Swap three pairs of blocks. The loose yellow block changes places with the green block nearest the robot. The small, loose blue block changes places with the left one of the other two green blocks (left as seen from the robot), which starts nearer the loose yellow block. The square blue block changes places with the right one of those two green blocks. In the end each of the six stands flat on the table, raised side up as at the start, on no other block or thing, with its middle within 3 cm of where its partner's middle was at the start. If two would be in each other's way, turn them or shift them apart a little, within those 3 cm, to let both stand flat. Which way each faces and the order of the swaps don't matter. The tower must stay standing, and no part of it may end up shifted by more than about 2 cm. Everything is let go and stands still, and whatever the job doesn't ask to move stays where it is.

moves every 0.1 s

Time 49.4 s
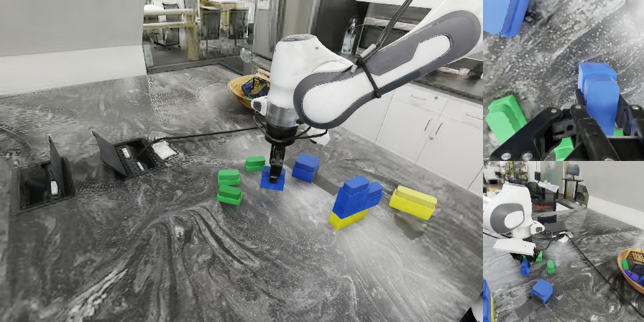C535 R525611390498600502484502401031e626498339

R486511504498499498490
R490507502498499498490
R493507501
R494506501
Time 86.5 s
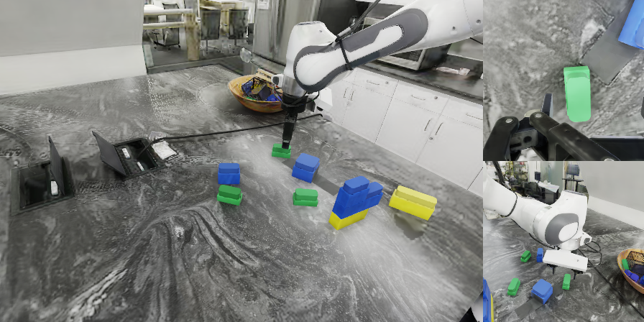C535 R542609432498600501472501404088e626504354

R528478453499520498500
R522487463499515498500
R521494466499514499500
R518499470499513499500
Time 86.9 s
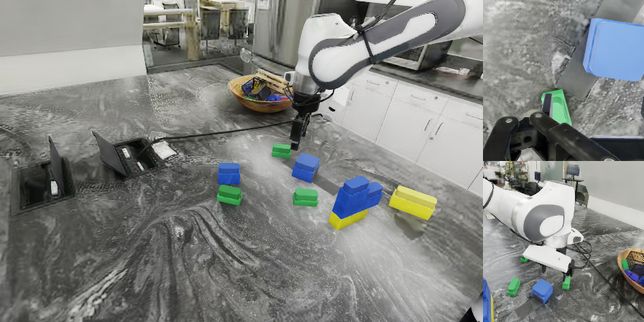C535 R548605422500600500457500410088e632498346

R516502474499512500500
R513505478500510500500
R510506482501507500500
R507506485501505500500
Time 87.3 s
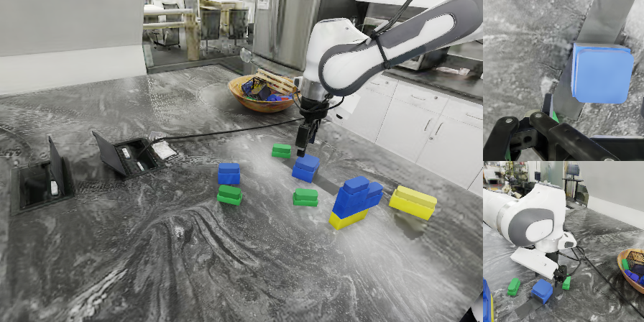C535 R552606415501600500449500414088e635495341

R504504489501504501500
R502503493
R501504495
R500505496
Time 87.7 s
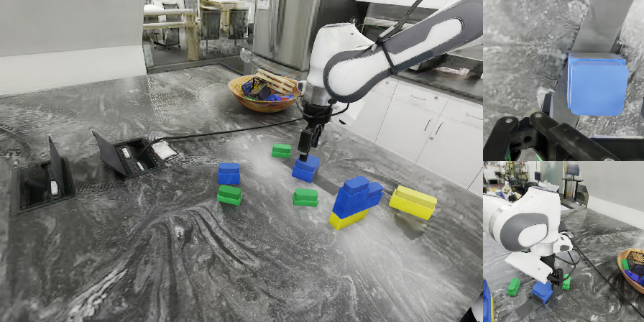C535 R554608413500600500448500415088e636495340

R500506495
R499506496
R498503497
R497501498
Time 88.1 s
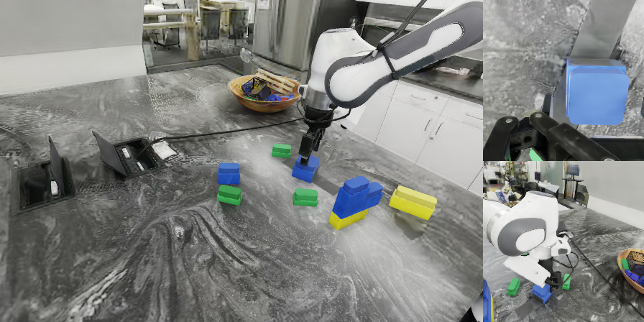C535 R555611412500600500448500415088e636494339

R497499499
R497498500
R496497500
R496497500
R497498500
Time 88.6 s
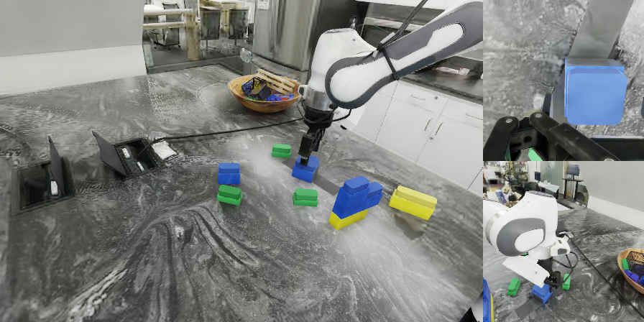C535 R554610411500600501447500415088e636494339

R498498501
R499499501
hold
hold
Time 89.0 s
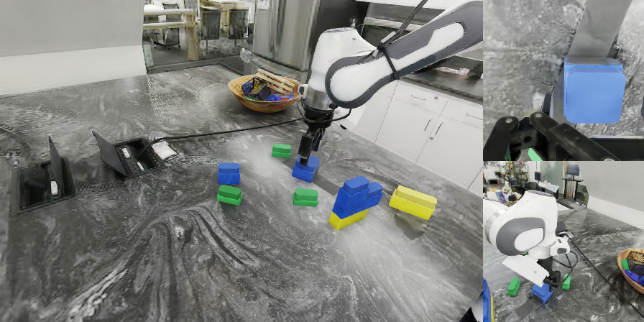C535 R554610411500600501447500415088e636494339

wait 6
R499506501
R499512501
R499513501
R499516501
R500517500
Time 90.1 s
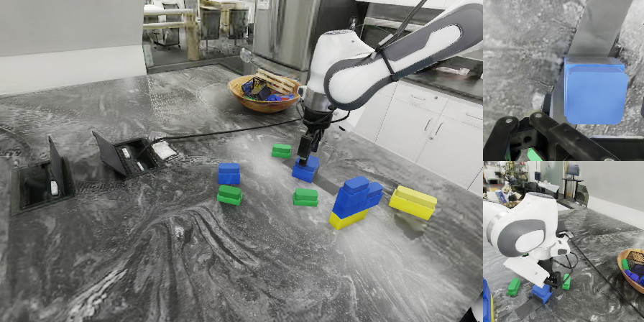C535 R554612412499600501447500415088e636495340

R500518500
R500518500
R501517500
R501517500
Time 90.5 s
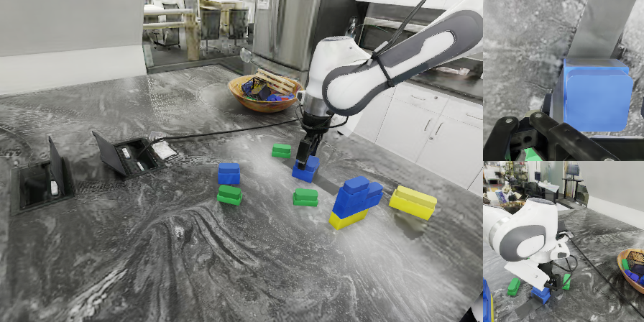C535 R554615412499600500447500415088e635495341

R501514500
R501511500
R501509500
R501507500
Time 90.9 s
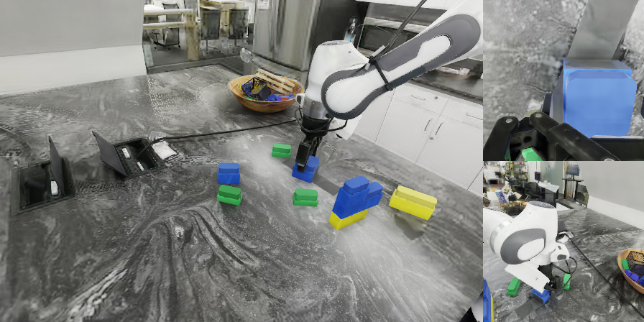C535 R553617412499600500447500415088e634496342

R502506500
R502504501
R501502501
hold
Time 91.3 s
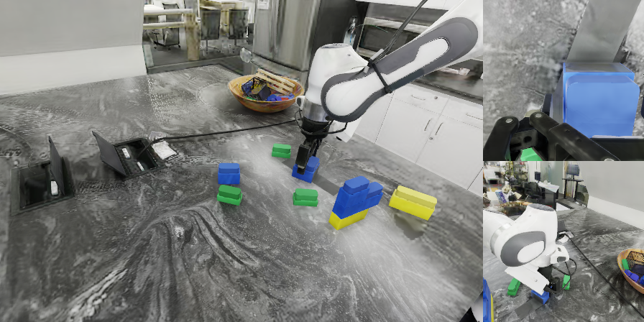C535 R554618411499600500447500415088e634496342

hold
hold
hold
R501500501500499499460
R500501501500499499460
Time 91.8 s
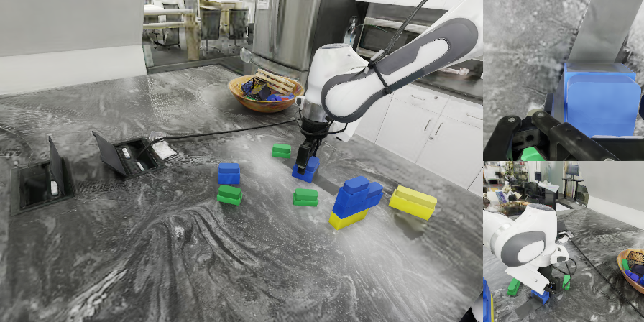C535 R554618412500600501447500415080e633496342

R500500500499499500460
R500499500499500500460
R498492500499500500460
R496484501499500500460
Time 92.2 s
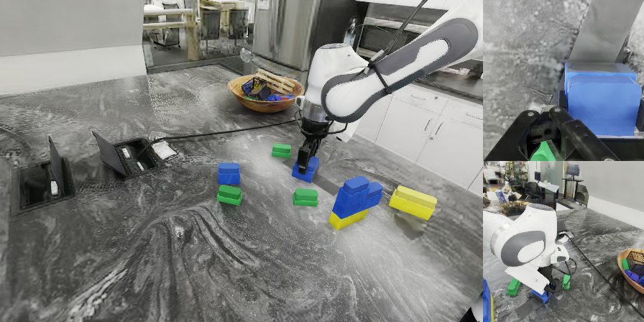C535 R554618412500600501447501415063e633496342

R486476503499498500460
R478470503499497499460
R470470504499493499490
R464474505498489499490
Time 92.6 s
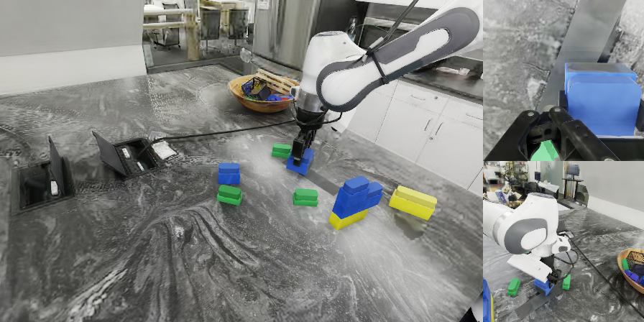C535 R548611413499600502450501414063e632496342

R459483506498487498490
R456491507497485498490
R454498508497484498490
R453502508497484498490
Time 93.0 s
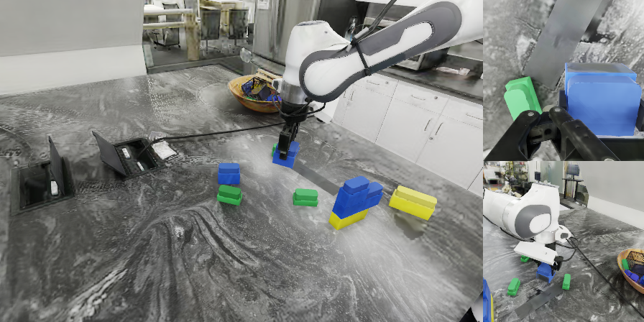C535 R536607414499600503460502408063e627500345

R454506509497484498490
R455508509497484498490
R466507507497487499490
R470509507497489499490
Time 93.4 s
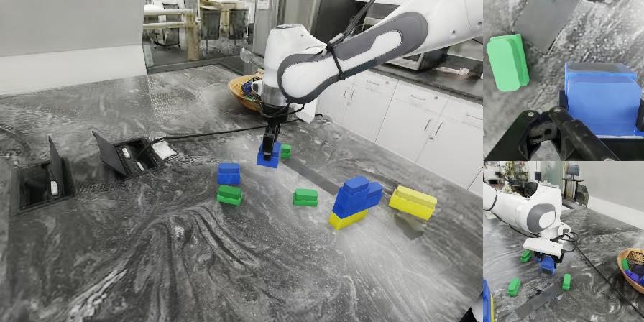C535 R525610416499600502472502404063e620506351

R475509506497491499490
R478507505497492499490
R481508503497494499490
R485508502498495499490
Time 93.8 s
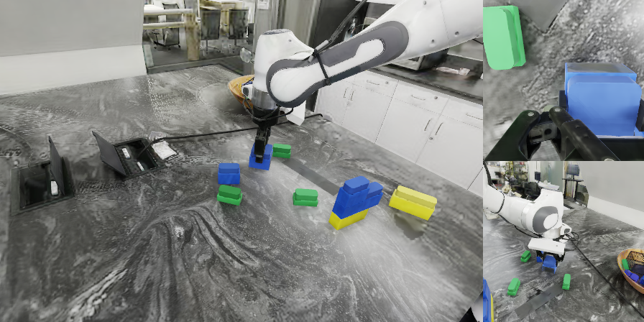C535 R519613418499600502476502403062e616510354

R488508501498496498490
R491505501498496499490
R493504500498497499490
R495504500498497499490
